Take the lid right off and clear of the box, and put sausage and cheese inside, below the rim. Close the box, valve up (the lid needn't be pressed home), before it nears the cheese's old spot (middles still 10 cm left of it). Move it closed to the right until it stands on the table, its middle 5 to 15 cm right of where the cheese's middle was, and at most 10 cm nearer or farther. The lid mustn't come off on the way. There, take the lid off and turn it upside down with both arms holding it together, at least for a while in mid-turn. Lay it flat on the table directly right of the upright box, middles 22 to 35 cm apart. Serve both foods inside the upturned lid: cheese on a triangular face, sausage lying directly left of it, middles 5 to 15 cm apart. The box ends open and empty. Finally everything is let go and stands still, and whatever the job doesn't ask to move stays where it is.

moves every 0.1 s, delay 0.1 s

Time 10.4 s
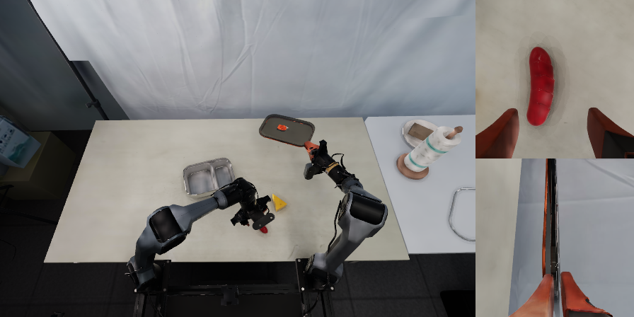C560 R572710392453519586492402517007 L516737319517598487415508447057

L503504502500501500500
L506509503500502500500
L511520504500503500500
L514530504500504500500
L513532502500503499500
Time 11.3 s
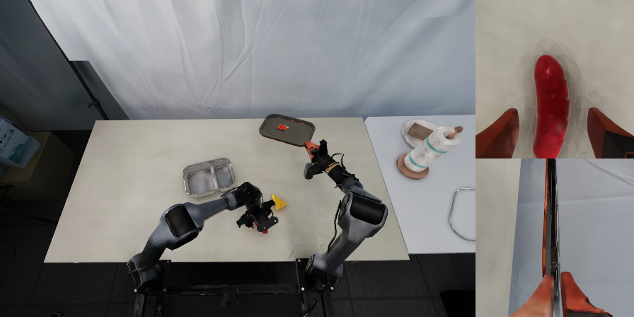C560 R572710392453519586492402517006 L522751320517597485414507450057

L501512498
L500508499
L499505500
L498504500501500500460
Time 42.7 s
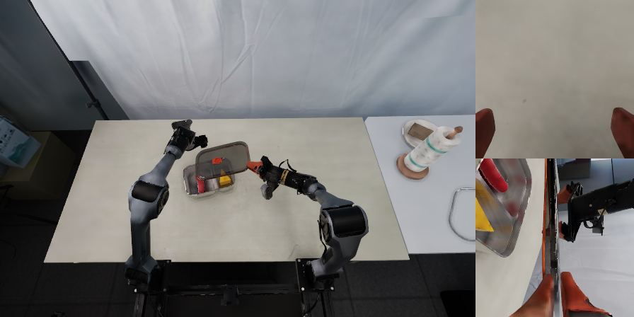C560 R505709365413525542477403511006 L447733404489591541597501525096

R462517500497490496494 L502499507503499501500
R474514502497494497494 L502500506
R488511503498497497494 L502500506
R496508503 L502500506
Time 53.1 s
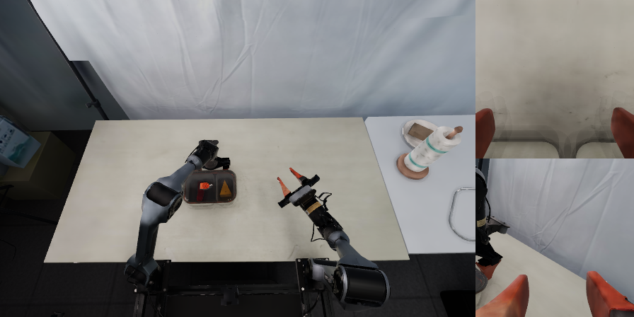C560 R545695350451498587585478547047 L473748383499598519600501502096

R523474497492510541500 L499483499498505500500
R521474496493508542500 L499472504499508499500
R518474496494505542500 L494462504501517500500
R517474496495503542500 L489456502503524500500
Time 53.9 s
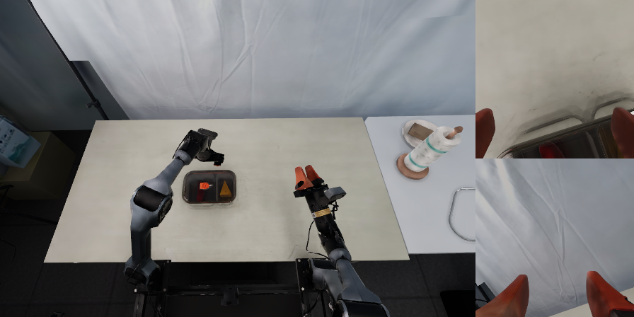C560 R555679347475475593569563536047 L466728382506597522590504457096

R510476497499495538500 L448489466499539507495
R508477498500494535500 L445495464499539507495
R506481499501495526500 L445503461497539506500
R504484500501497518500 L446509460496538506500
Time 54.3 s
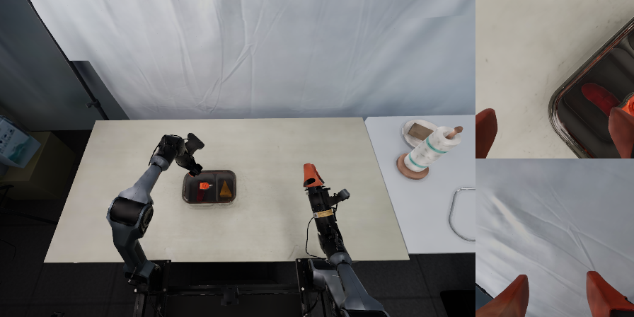C560 R558674346481468593536586537047 L447725371507598517563509423092

R502488500501498509500 L453517461496539505500
R500491501501499504500 L459522462495540503500
R500493501 L470524469495537502500
R500494501 L479524474496534501500
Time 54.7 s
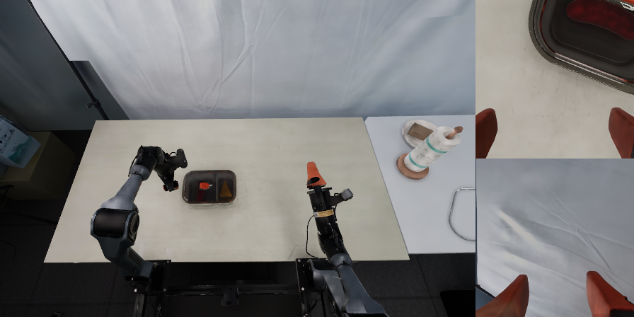C560 R558672346483467593528589537047 L432731359508599508524506403092

R500494501 L489519482497525499500
R500494502 L495513487498517499500
R500494502 L499507491498509498500
R500494501 L500505493498503498500
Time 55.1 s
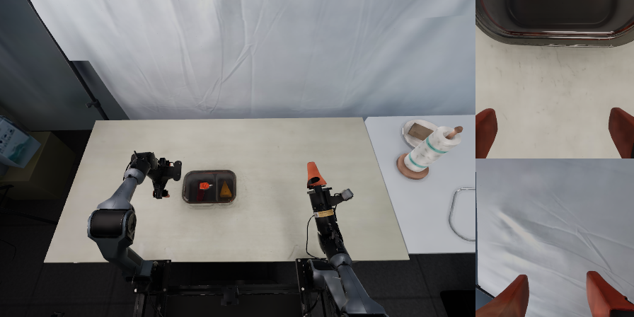C560 R558672346483467593527589537047 L429735356509600505500505400092

R500494501 L501504493
R500494502 L501504493
R500494502 L501504493
R500495501 L501504493
R500495501 L501504493
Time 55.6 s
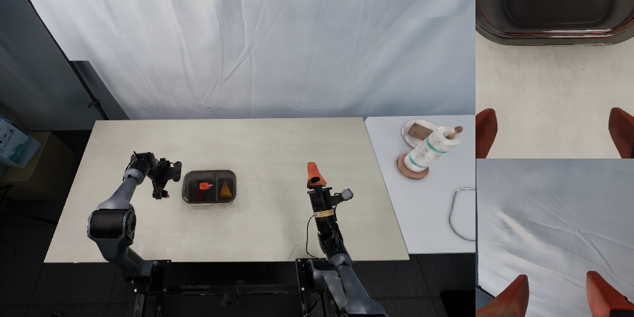C560 R558672346483467593527589537047 L429735355509599504500504400092

R500495502 L500502495
R500495502 L500501496
R500495501 L500501496
R500495501 L500501496
R500495502 L500502496
R500495502 L500501496
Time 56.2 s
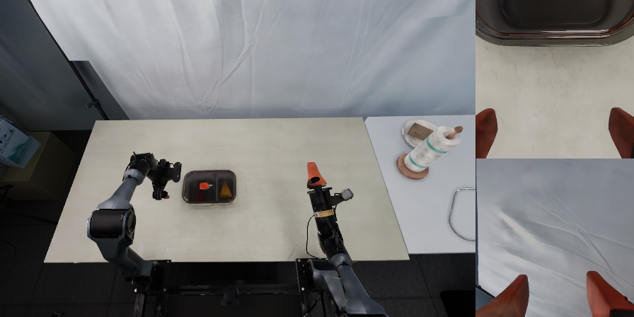C560 R558672346483467593527589537047 L429735355510599504501504400092

R500495501 L501501497
R500495501 L500501497
R500495502 L500501497
R500495502 L501501497
R500495501 L501501497
R500495501 L503505497501500500500
R500495502 L507509498503500500500
R500495502 L515518499508500500500
R500495501 L522525501512500500500
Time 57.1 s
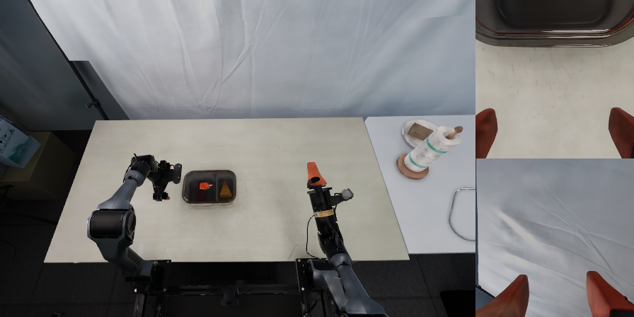C560 R558672346483467593527589537047 L430739354509599507500507400092

R500495501 L529526502512499499500
R500495502 L532525503511498499500
R499495502 L532517503508498499500
R499495501 L531511502504498499500
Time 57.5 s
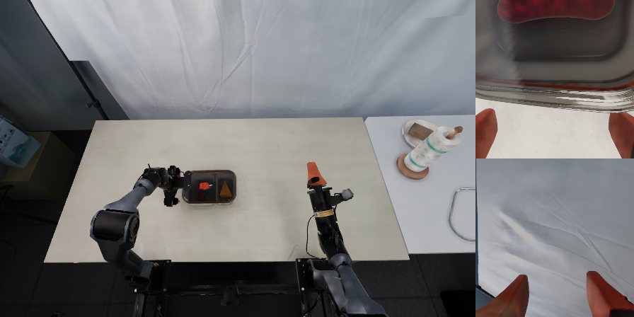C560 R558672346483467593527589537047 L440746355510598520500520402092

R499495501 L533507500
R500495501 L538505498
R500495502 L545502499499501500500
R499495501 L550500502
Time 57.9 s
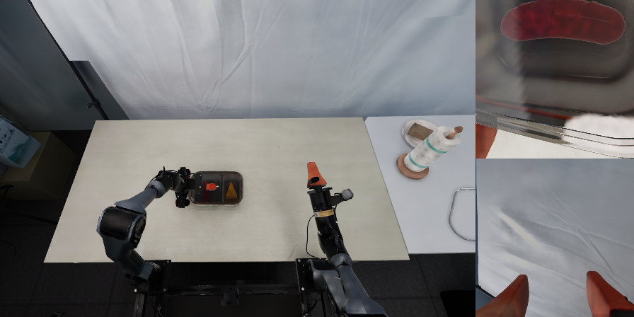C560 R558672346483467593527589537047 L452748355510597521501521402092

R499495501 L554500501500501500500
R499495502 L555500500
R499495502 L555500499499501501500
R499495501 L554499499
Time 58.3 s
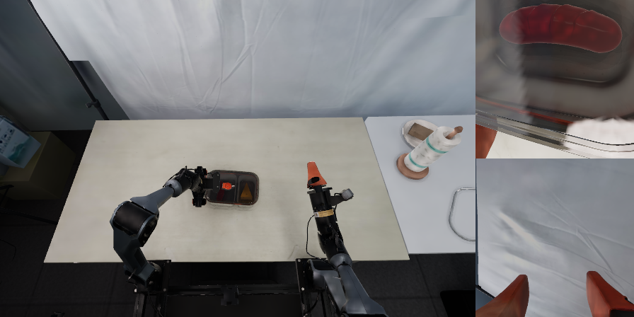C560 R558672346483467593527589537047 L469748356510597521499521402092

R499495501 L555499499
R499495501 L555499499
R499495501 L555499499500501500500
R499495502 L555499499
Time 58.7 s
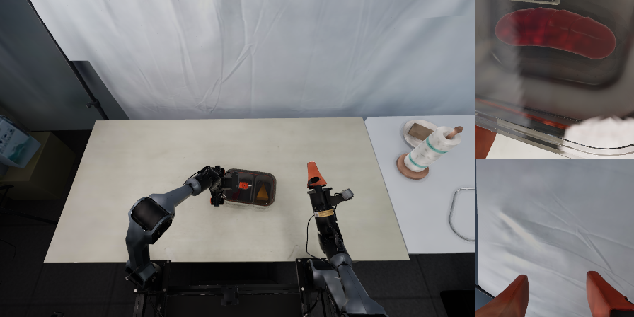C560 R558672346483467593527589537047 L487748356510597521498521402092

R499495501 L554499498
R499495501 L555499498
R499495502 L555499497500501500500
R499495501 L555499497
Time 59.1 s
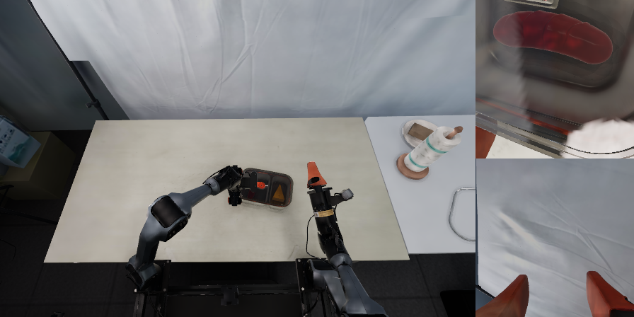C560 R558672346483467593527589537047 L505748357510597521497521402092

R499495501 L555499497499502498500
R499495502 L554499497499502496500
R499495502 L551498498499503494500
R499495501 L549498497499502492500
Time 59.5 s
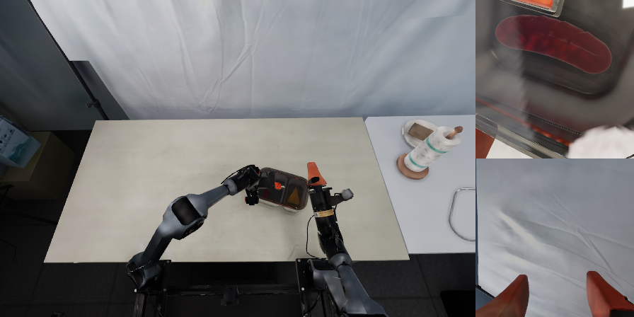C560 R558672346483467593527589537047 L522748357514597521495522403092

R499495501 L540498497499502493500
R499495501 L533498497499502495500
R499495502 L522498497499501497500
R499495502 L515498497
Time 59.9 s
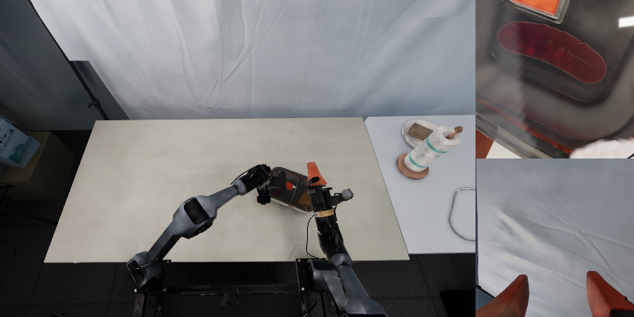C560 R558671346483466593527589537047 L533749358520596520495522403092

R499496501 L505498497
R499497501 L498496497
R500497501 L488493497502503498500
R500497501 L479488498506506498500
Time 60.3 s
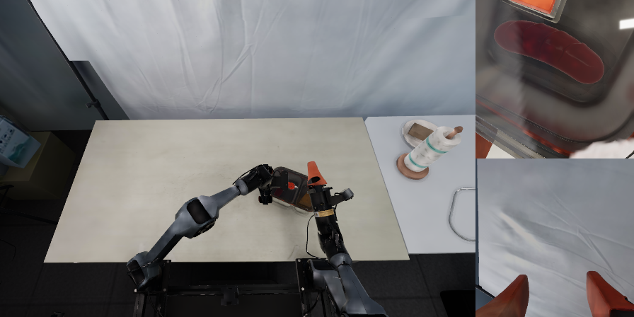C560 R558671346483466593527589537047 L532749357519596519494521402092

R499497501 L475481499514512496500
R499497501 L474476501520516495500
R499497501 L479474499526522493460
R499497501 L484474497529526492460
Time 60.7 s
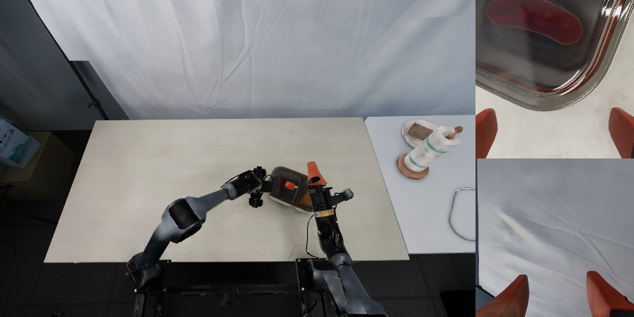C560 R558671346483466593527589537048 L524744355527591530480536409078

R500497501 L491473492530528490460
R500497501 L496473488529529488472
R499497501 L502472482528529486485
R499497501 L505472478528530485495
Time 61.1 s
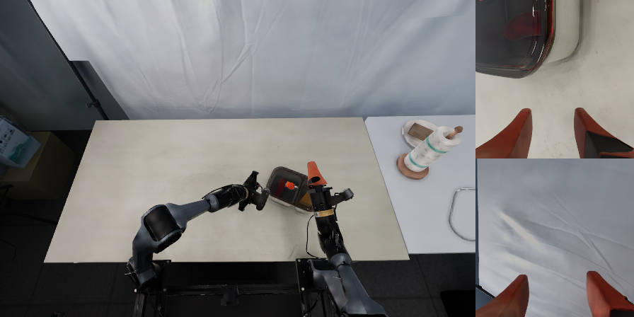C560 R558671346483466593527589537048 L520738350550575543460564435031

R499497501 L509470472526530483500
R500497501 L512469466525530482500
R499497501 L514470464522528483500
R499497501 L514472465520525483500
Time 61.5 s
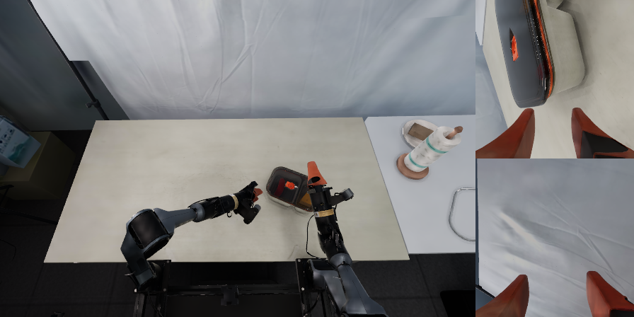C560 R558671346483466593527589537047 L523730340575553539457585469031

R499497501 L511478474514519487500
R499497501 L508483481510513490500
R499497501 L505489490505507494500
R500497501 L502494495503503497500
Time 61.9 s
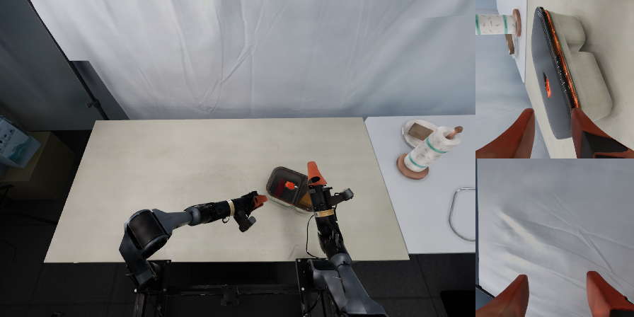C560 R558671346483466593527589537047 L527725334587538531464592487031

R499497501 L500498498
R499497501
R499497501
R500497501
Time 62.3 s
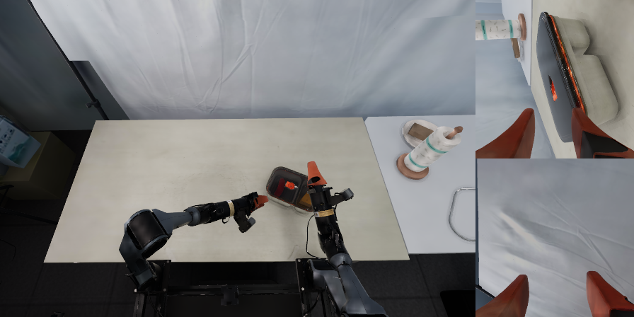C560 R558671346483466593527589537047 L527724334587538531464593489031

R499497501
R499497501
R499497501
R499497501
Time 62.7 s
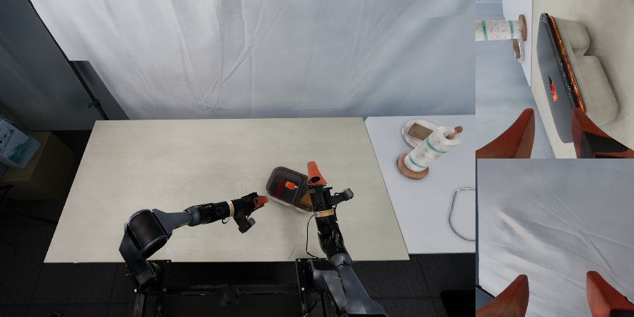C560 R558671346483466593527589537048 L527724333588537530465593488031

R499497501
R500497501
R500497501
R499497501 L500502506500502500500
R500497501 L500505511500504500500
R499497501 L501513525499509500500
R499497501 L504518536499513500500
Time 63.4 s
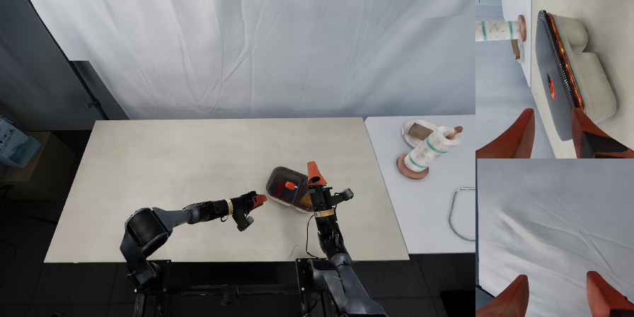C560 R558671346483466593527589537048 L526726337589537527464593490031

R499497501 L505521541499514499500
R500497501 L506523538499514499500
R500497501 L510520526499510499500
R499497501 L513518516499507500500
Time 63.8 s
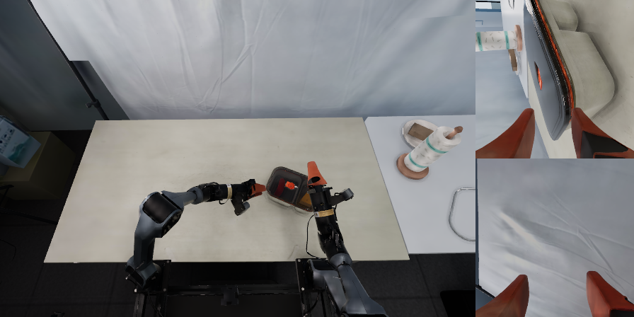C560 R558671346483466593527589537048 L527734350592537515464593494031

R500497501 L514512507499504500500
R499497501 L515508503
R499497501 L514504501
R500497501 L514502500
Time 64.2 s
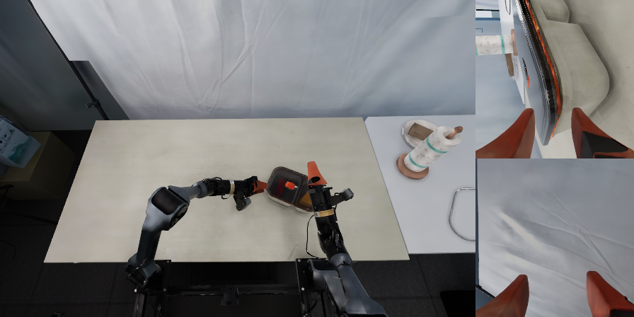C560 R558671346483466593527589537048 L530738353592537512463593495031

R499497501 L511501500
R499497501 L509501500
R499497501 L506500501
R499497501 L505499501
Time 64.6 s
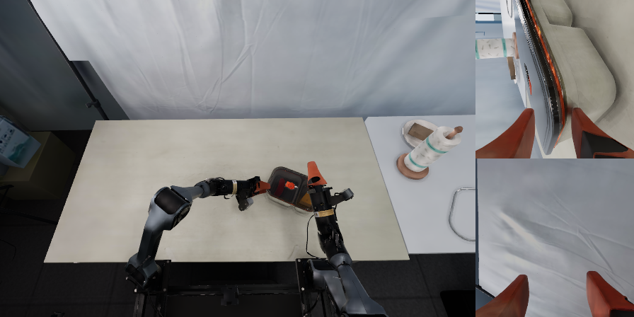C560 R558671346483466593527589537048 L532737352593536511464593495031

R499497501 L504496502
R500497501 L504492502
R500497501 L504488501500499501469
R499497501 L505485501501500501469
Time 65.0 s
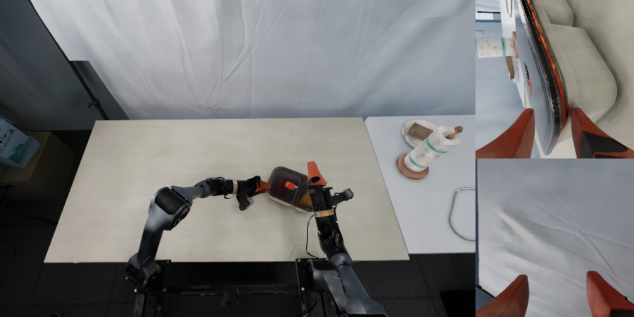C560 R558671346483466593527589537048 L532737352592537511463593493016

R499497501 L505480501501500500484
R499497501 L506478500501500500491
R500497501 L506473500501500499491
R500497501 L507468501502500498491
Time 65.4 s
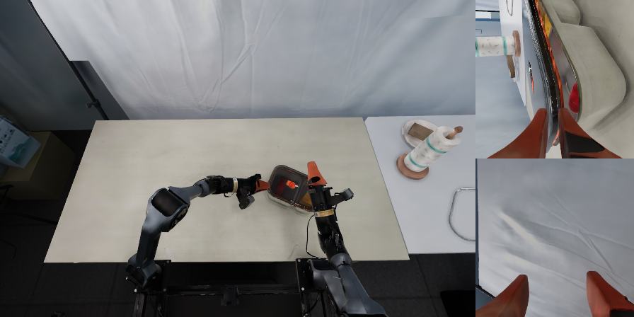C560 R558671346483466593527589537048 L532733353592538511463592493009

R499497501 L508461501502500494491
R499497501 L508456501503500490492
R499497501 L508452503500498486492
R499497501 L508449505498496483492
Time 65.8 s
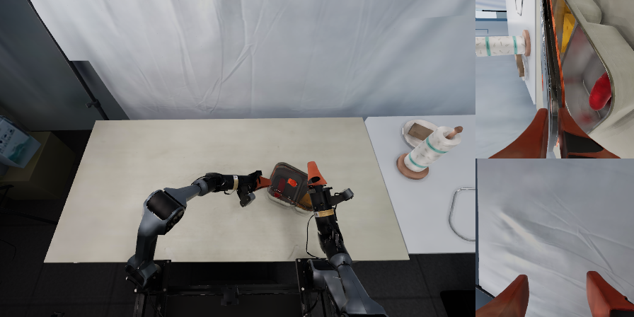C560 R558671346483466593527589537048 L534724353594533512468594494008

R500497501 L506447511491490483493
R500497501 L505446516485486484493
R499497501 L503446517478483485493
R499497501 L502449517475482486493
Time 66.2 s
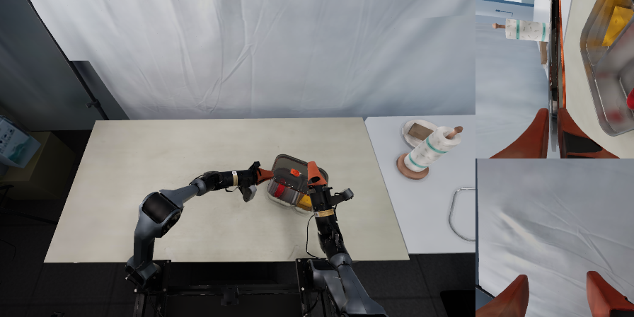C560 R558671346483466593527589537048 L534711357595521522484596478008

R499497501 L502450514473482486493
R499497501 L502450511473483485493
R499497501 L502450507472484483493
R500497501 L502451504472485482493
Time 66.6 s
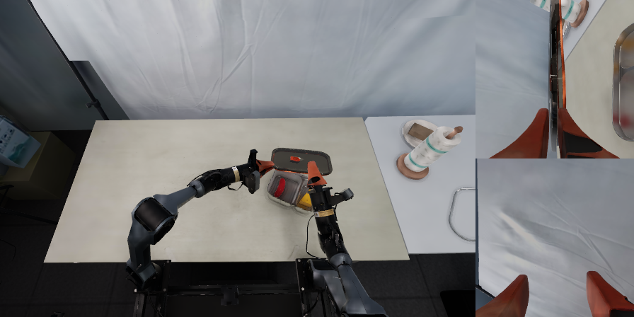C560 R558671346483466593527589537048 L534700361591519536502586449008

R500497501 L502451500472487482493
R499497501 L502451496472488481493
R499498501 L501452492472489480493
R499498501 L501452489472490480493
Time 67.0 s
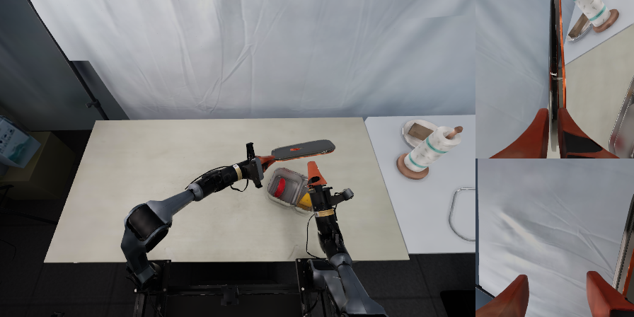C560 R558671346483466592528588538048 L534690361587517545525564427008

R500498501 L501455486472491480493
R500498501 L501458485473492480493
R500498501 L502464486479494483493
R500498501 L502470488485496487493
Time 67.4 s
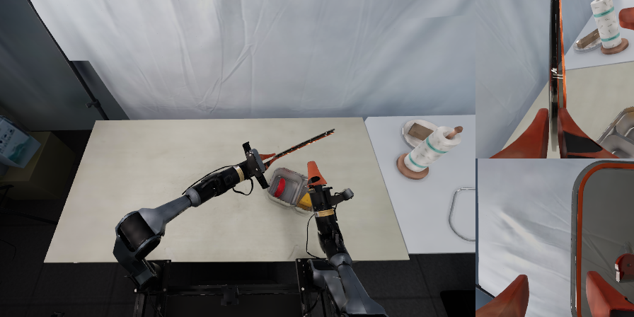C560 R558671346483466592528588538048 L534681358585517550543534416008

R499498501 L502482492492498491493
R499498501 L502491495497500494493
R499498501 L502495496500500495493
R500498501 L502498496502501496493
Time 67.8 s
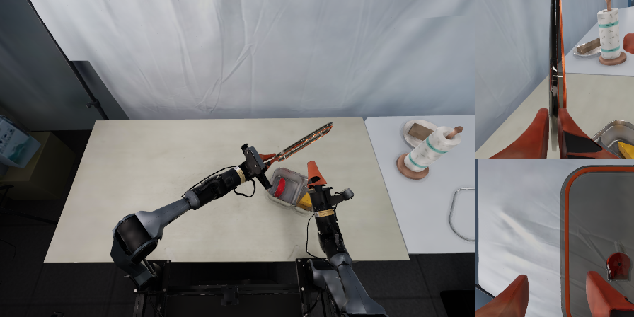C560 R558671346483466592528588538048 L534681357584516551547525415008

R500498501 L503495496502501497493
R500498501 L504492496502502497493
R499498501 L504491496501502497493
R499498501 L504491496501501497493
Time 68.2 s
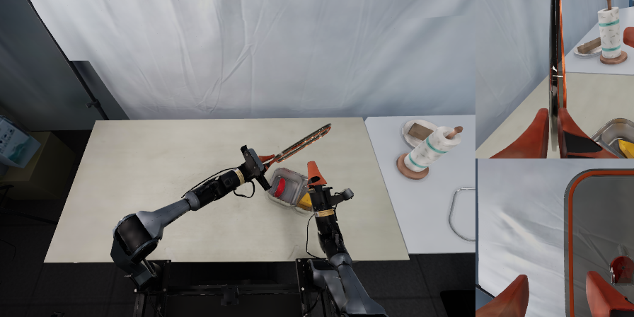C560 R558671346483466592528588538048 L533682356584516552547525415008

R499498501 L504491496501501497493
R500498501 L504491496502501497493
R500498501 L504491496502502497493
R500498501 L504491496502502497493
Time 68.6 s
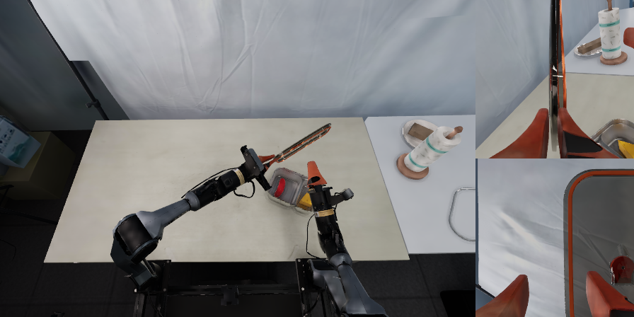C560 R558671346483466592528588538048 L533682356584516552547525416008

R499498501 L504490496501502497493
R499498501 L504491497501502498493
R500497501 L504491497
R500498501 L504491497
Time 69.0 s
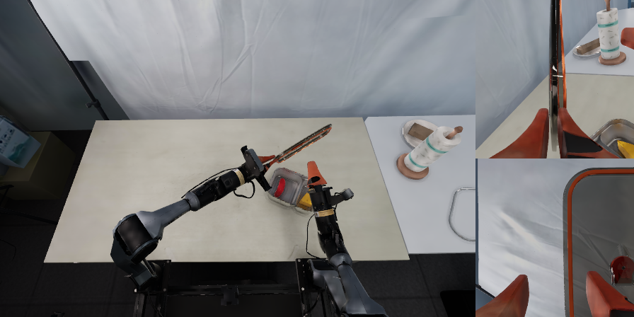C560 R558671346483466592528588538048 L534682356585516551547525415008

R500498501 L504490498501501497493
R499498501 L503490498501501497493
R499498501 L503490498501501497493
R498497505501500500484 L503490498501501497493
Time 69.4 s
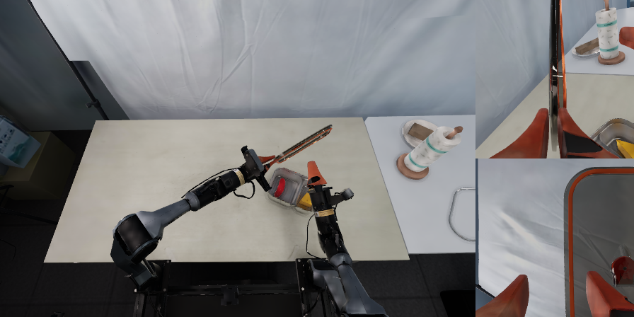C560 R558671346483466592528588538048 L534682356585516551546525415008

R498496510501501500484 L504490498501501497493
R495494520501500500492 L504490498501501497493
R494493529500500501500 L504490498501501497493
R492493535 L503490498501501497493
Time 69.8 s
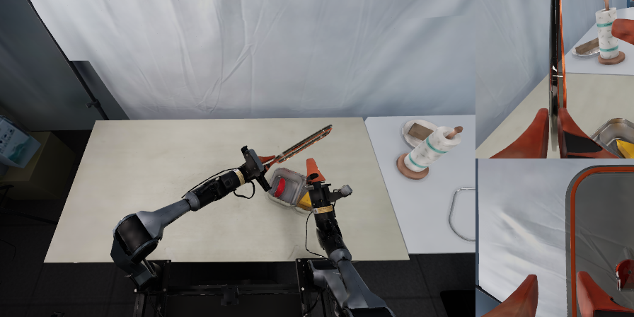C560 R556669351482466592527588538032 L534682356585516551546525415008

R491492537500501501500 L503490498501501497493
R493493533 L503490498
R494494528500501501500 L503490498
R496494521 L503490499
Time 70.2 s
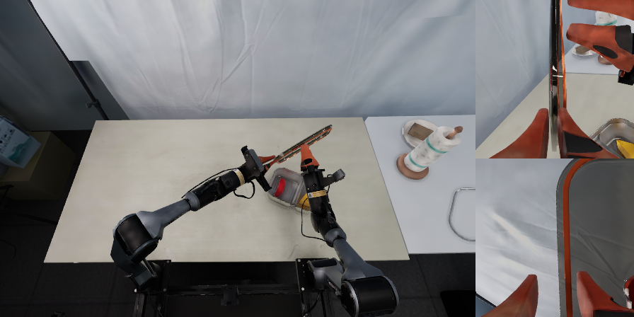C560 R554668362483467593526589536032 L534682356585516551546525415008

R497494517 L503490499
R498496513 L503490499
R498498510 L503490498
R498500507 L504491497
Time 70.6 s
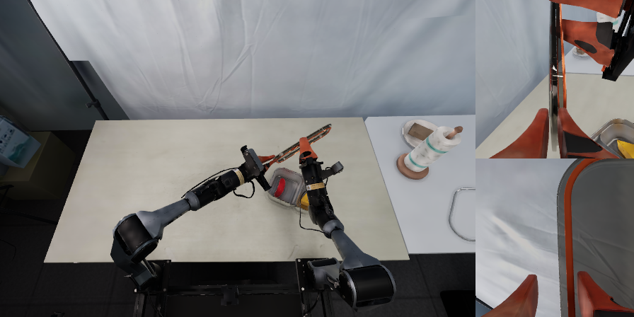C560 R553666365483466593526589537032 L533682357584515551547524415008

R499501505 L504492496
R499502504500500499468 L504492496
R499502504500500499468 L504492496
R498501503500500499482 L504493496
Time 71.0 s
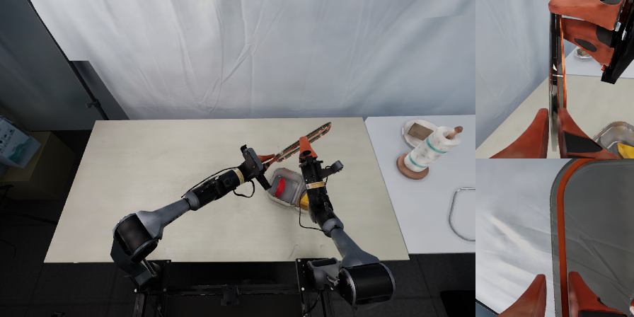C560 R554667366484467593526589536011 L534681357585514551548523415008

R497499502500499500489 L503496496
R497499502500499500490 L503496496
R498499502500499501490 L503496496
R498498503499499500490 L504497497501501499493
R499496503498499499490 L504500497500501498493
R498501506495499496490 L505505499497500495493
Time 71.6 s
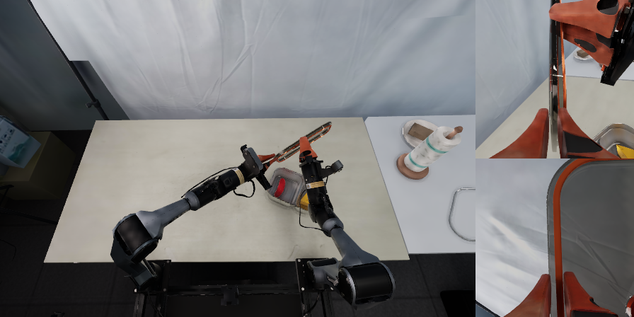C560 R554666367484468593528589536011 L533680357584514552548522415008

R497507509492498493490 L506511500494500493493
R496516513488498490490 L507520501490500490493
R496522516485497488490 L508526503487500487493
R495525517483497487490 L508529503485500486493
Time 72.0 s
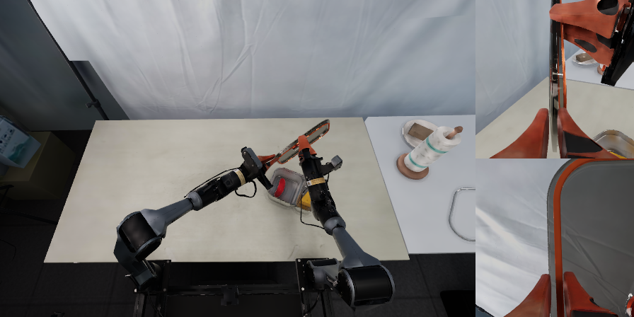C560 R553670370480480596537589526011 L535685358585510552551508414008

R495527517482497486490 L508530503485500485493
R494529518482497487490 L508532504484499485493
R494530518482497487490 L507532505484499486493
R495531518482498487490 L507532505484499486493
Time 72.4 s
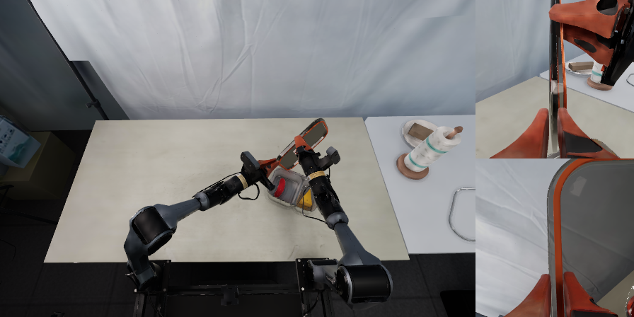C560 R553679375476502597552585511011 L537694360585504552552482416008

R495532518482498487490 L507532505484499486493
R496530516483498488490 L506530504486499487493
R496528515484499490490 L505528504487499489493
R497521511488499493490 L503521503491499492493
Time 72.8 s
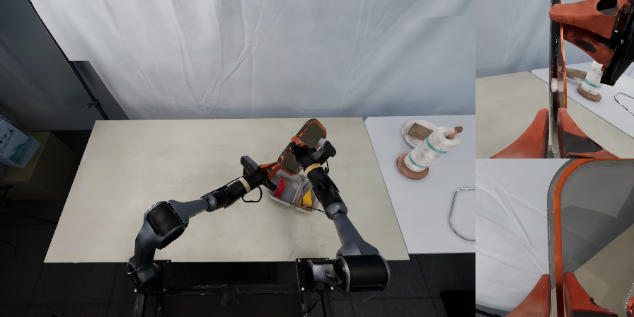C560 R552688379476524594565576498011 L540703361585499553548459422008

R497515508492500496490 L502516502494499495493
R498508505495500499490 L500510502
R498504503 L499507501
R499502503498501503490 L499505501
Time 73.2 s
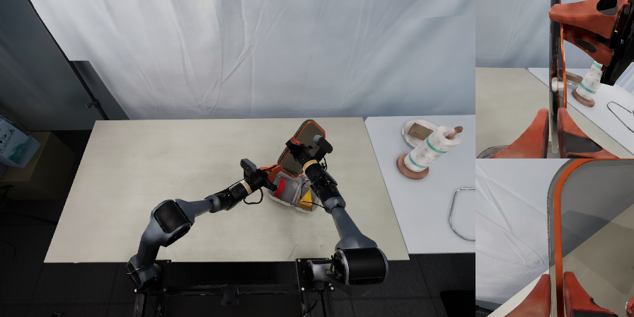C560 R552692380477531592569572494011 L541706361584498553546452425008

R499502502 L499505501
R499502502 L499505501
R499502502 L499505501
R499502502 L499505501
R498502502 L499505501
R498502502 L499504501
